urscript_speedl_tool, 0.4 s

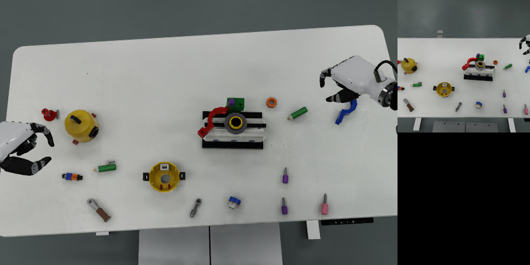R 309 798 354, -51 85 -9, -35 -11 93, 28, tips -42 125 188, -45 173 205, -49 122 151, -69 128 142, -89 134 133. L -320 740 190, 65 76 -1, 11 -9 99, 22, tips 37 99 198, 41 157 210, 44 111 155, 65 115 148, 87 119 142. Camera 959, 0 95 30, 100 0 0

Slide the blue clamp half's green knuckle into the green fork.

speedl(in_tool([-0.037, -0.013, -0.022, 0.06, -0.18, -0.06]), a=5) # right
rq_move(163) # right
set_thumb([0.000, 0.000, 0.000]) # right
set_index([0.000, 0.000, 0.000]) # right
set_middle([0.000, 0.000, 0.000]) # right
set_ring([0.000, 0.000, 0.000]) # right
set_little([0.000, 0.000, 0.000]) # right
speedl(in_tool([0.000, 0.000, 0.000, 0.00, 0.00, 0.00]), a=5) # left
rq_move(193) # left
set_thumb([0.000, 0.000, 0.000]) # left
set_index([0.000, 0.000, 0.000]) # left
set_middle([0.000, 0.000, 0.000]) # left
set_ring([0.000, 0.000, 0.000]) # left
set_little([0.000, 0.000, 0.000]) # left
